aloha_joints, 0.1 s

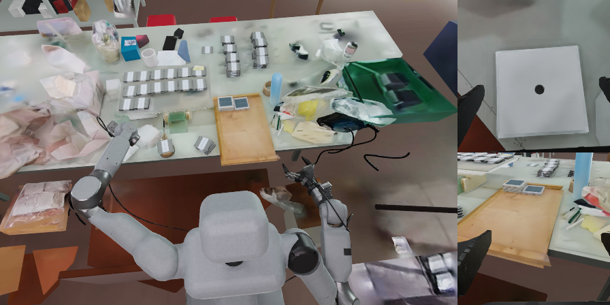R joints -100 62 72 134 41 -31 -26, 421 -317 183, 92 29 -25, 30 -95 1, 100. L joints -34 -40 82 -63 -151 15 -60, 659 544 53, 32 39 -86, 78 -63 0, 100. Camera -122 16 1236, 50 -3 -86, -8 -100 -1
[-0.590, -0.690, 1.429, -1.102, -2.635, 0.264, -1.052, 1.00, -1.740, 1.078, 1.260, 2.333, 0.714, -0.532, -0.461, 1.00]

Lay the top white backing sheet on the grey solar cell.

[-0.543, -0.687, 1.380, -1.091, -2.613, 0.266, -1.048, 1.00, -1.740, 1.078, 1.260, 2.333, 0.714, -0.532, -0.461, 1.00]
